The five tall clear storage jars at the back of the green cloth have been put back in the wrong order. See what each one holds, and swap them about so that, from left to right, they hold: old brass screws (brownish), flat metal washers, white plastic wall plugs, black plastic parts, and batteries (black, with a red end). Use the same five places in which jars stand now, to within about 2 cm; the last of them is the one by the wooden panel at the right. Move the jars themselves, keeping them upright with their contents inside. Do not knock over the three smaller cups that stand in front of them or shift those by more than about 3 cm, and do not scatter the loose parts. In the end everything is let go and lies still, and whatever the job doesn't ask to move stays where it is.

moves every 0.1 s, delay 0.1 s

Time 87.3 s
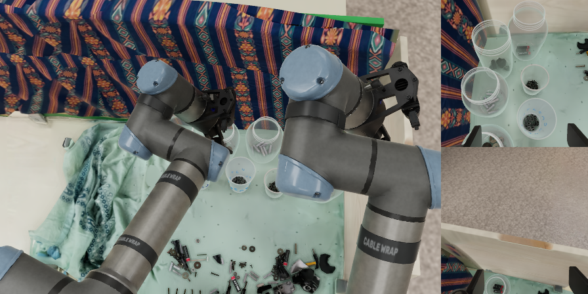C568 R573716342557582508513500401087 L501800375552585495490500401087

L403454437
L413462436500498500500
L428470443
L449480458
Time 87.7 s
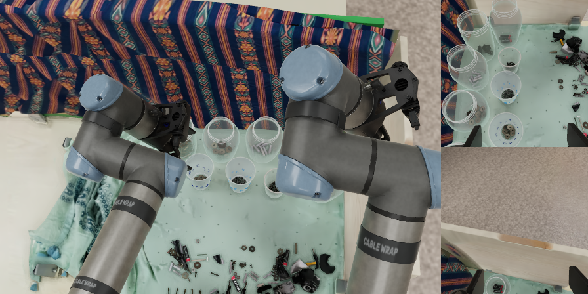C568 R573716342557582508513500401087 L479789360552585496491500400087

L469489473
L484495485
L492498492
L497500496
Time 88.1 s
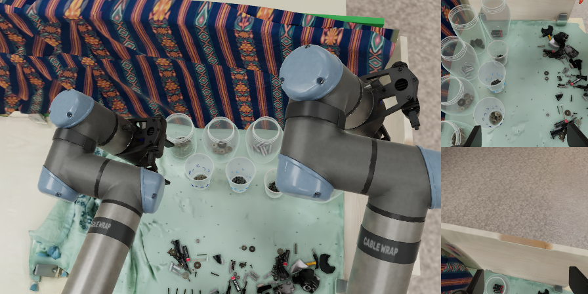C568 R573716342557582508513500401087 L471786353552585496492500400087

L499500498
hold
hold
hold
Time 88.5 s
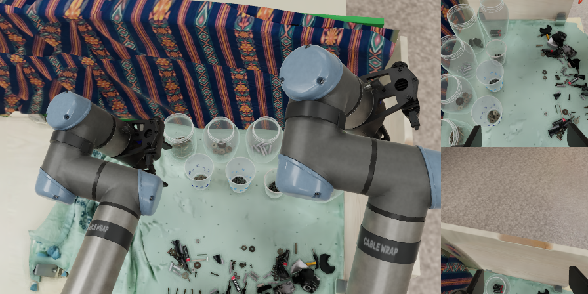C568 R573716342557582508513500401087 L471786353552585496492500400087

L501501502
L501501502
hold
hold
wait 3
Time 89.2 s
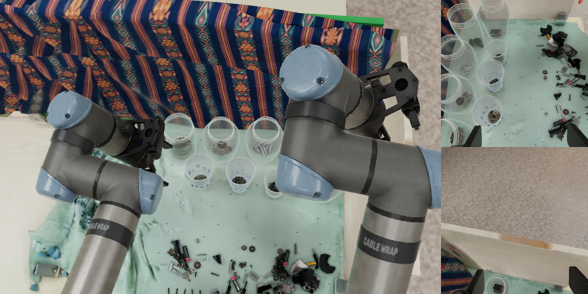C568 R573716342557582508513500401087 L471786353552585496492500400087

hold
hold
hold
hold
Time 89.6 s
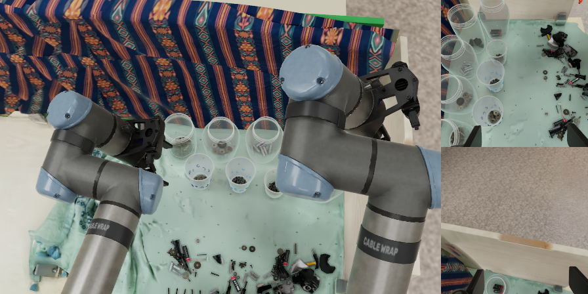C568 R573716342557582508513500401087 L471786353552585496492500400087

hold
hold
hold
hold
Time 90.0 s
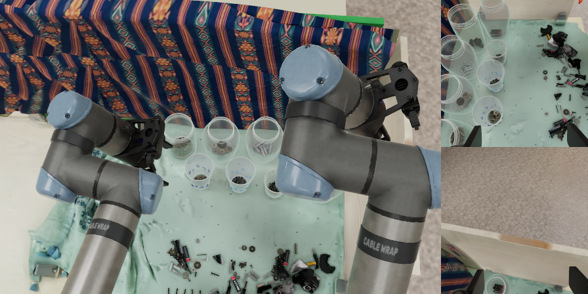C568 R573716342557582508513500401087 L471786353552585496492500400087

hold
hold
hold
hold
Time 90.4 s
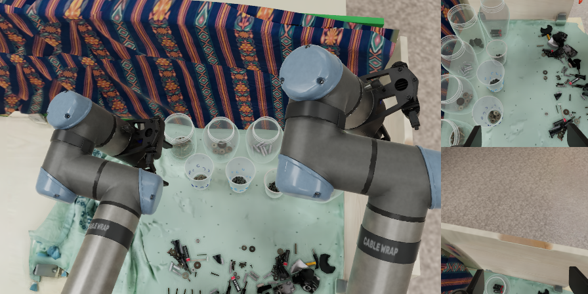C568 R573716342557582508513500401087 L471786353552585496492500400087

done
